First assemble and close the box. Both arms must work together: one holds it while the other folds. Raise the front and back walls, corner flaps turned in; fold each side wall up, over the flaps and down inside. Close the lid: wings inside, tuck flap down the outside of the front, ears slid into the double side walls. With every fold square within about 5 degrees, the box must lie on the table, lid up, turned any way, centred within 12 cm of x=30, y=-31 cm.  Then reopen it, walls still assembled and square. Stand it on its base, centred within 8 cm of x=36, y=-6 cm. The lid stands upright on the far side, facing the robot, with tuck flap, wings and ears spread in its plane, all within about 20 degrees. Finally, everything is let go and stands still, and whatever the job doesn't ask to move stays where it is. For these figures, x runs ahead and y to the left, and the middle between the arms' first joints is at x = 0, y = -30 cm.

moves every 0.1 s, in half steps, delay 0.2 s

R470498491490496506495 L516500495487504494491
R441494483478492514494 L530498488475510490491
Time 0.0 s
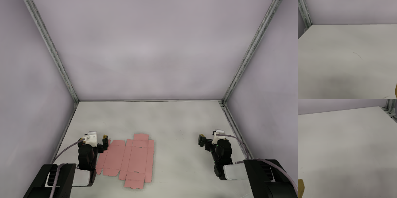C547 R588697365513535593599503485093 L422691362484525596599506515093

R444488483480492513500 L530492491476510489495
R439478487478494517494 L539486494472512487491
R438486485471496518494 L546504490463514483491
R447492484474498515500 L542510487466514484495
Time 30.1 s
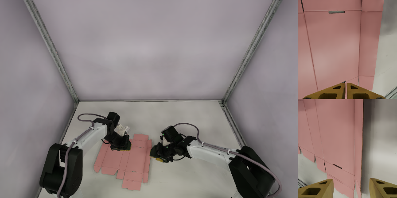C547 R504699334438578506577562487033 L472696343553585496584447488000

R480486513504504502500 L495530492491500508500
R480486513 L494526494491502508500
R481486512 L494526494491502508500
R481486512 L493526493491500508500
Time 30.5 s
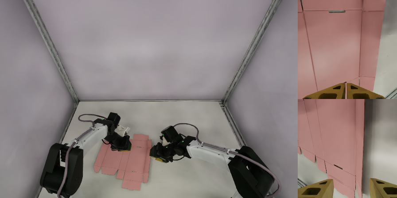C547 R503699334438578506577563487033 L473697343553585495584447488000

R481486512 L493526493491500508500
R481486512 L495524492491500508500
R481486512 L493526493491500508500
R485488510 L493526493491500508500
R490494506 L493524493491502508500
R498500504 L495524492491502508500
L495524492491500508500
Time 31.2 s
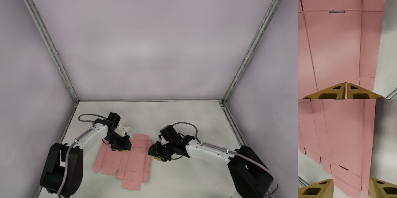C547 R501697335436577507576564487033 L473697343553585496584447488000

L494524494491500508500
L493526493491500508500
L493526493491502508500
L495526492491502508500
L493524493491500508500
L493524493491500508500
L495524492491500508500
L493526493491500508500
L493524493491500508500
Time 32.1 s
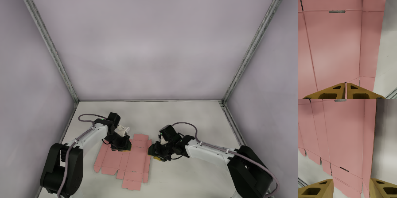C547 R501697335437577508576564487033 L473697343553585496584447488000

L495526492491502508500
L495526492491502508500
L495524492491500508500
R498514504500500496500 L500548496491500508500
R496530505499498491500 L505572497491498508500
R495540508500498488500 L509588499491498508500
R496538505500496488500 L509586499491498508500
R498528504502494492500 L507572507495496508500
R498514504504494495500 L503552508498498508500
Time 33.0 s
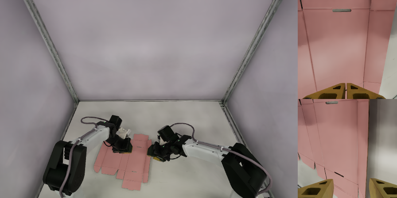C547 R500702336440580507579560485033 L474704342552585494584447490000

R498514501504494495500 L499548503497498509500
R497516502502494496500 L497550499494500509500
R497520502502494496500 L496554493492500510500
R498516501502494496500 L495548492492500510500
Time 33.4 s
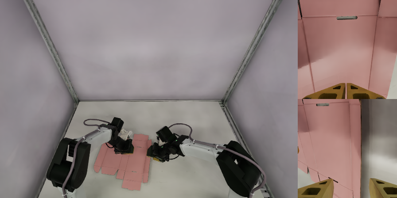C547 R500705337442582506580558485033 L475708344553585496584447490000

R498512501503496498500 L494544490492500510500
R497512502504496500500 L495542492494500509500
R497510502 L494542490492500510500
R499514498 L492542488491502508500
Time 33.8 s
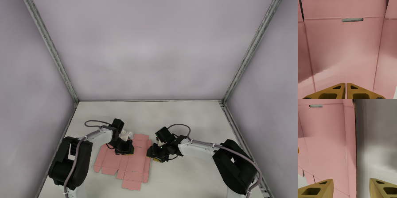C547 R500708338443582506581557486033 L475711344553585497584447490000

R501514497 L494542490491502508500
R501514494 L494540490492502510500
R503516493 L492536488492502510500
R505514492 L492534488491502508500
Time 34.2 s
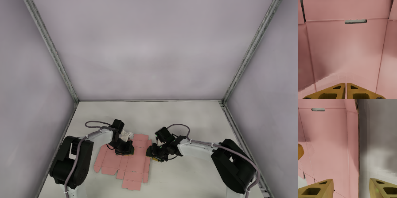C547 R499709339443582507581558486033 L475713345553585497584447490000

R505512492 L492532488491500508500
R505512490500496496500 L492532488491502508500
R505512490500496496500 L492532488491502508500
R505512490500496496500 L492532488489502509500
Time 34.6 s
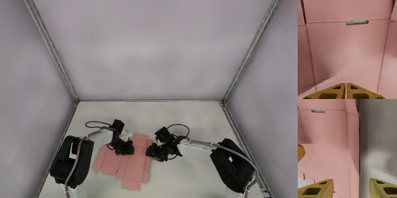C547 R499709339443582507580558486033 L475713345553585497584447490000

R505510490500496496500 L492532488491502508500
R506510491 L492530488492502510500
R506510491 L492528488492500510500
R506510491 L492528488492502510500
R506510491 L492528488492502510500
R506510491 L492528488492502510500
R506510491 L492528488492500510500
R506508491 L492528488492500510500
R506508491 L492526488491500508500
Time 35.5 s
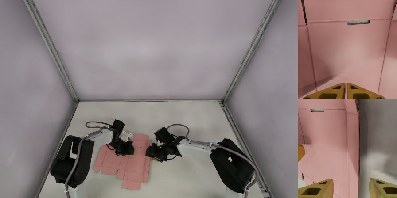C547 R499709339443582507581557487033 L475714345553585497585447491000

R506508491 L494522490493500507500
R507508493 L495522489493500507500
R507506493 L494522490493500507500
R507508493 L495522489493500507500
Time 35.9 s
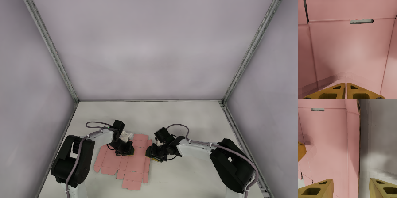C547 R499710339443582507581557488033 L475714344552585496585448491000

R507508493 L495522489493502507500
R507508493 L495522489493500507500
R507506493 L494520490492500505500
R507508493 L494520490492500505500
R507508493 L495520489492500505500
R507506493 L495520492493500507500
R507508493 L495520492494500506500
R507506493 L494520490493500504500
R507506493 L495520489492500505500
R507506493 L496520491492500505500
R507506493 L495518492494500506500
R507508493 L495518492494500506500
R507506493 L495518492493500504500
R506506494 L495518492494500506500
R506506494 L495518492494500506500
R506506494 L495518492494500506500
R506506494 L495518492494500506500
R506506494 L495518492494500506500
R506506494 L496518491493500504500
R506506494 L497514492495500503500
R506506494 L498508494
R504504495 L498502497
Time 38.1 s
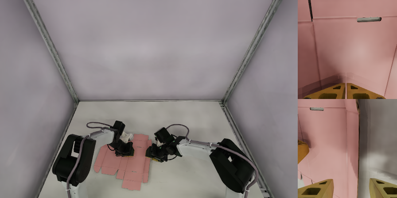C547 R499710338443582507581557488033 L475716344550586495586450491000

R503502498
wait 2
L499504498
L499506498
L499506498
L499504498
R489504502498498501500 L499504498
R477506505498496501500 L499504498
R468502506500496500500 L499504498
R462486510502496499500 L499504498
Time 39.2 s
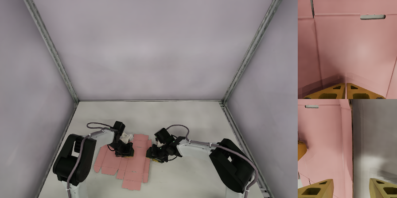C547 R499711338445583506582556488033 L474717343550587494586450492000

R456472514504498495500 L499504498
R464472514503500491500
R471476514502502489500 L499502498
R483482511501504490500
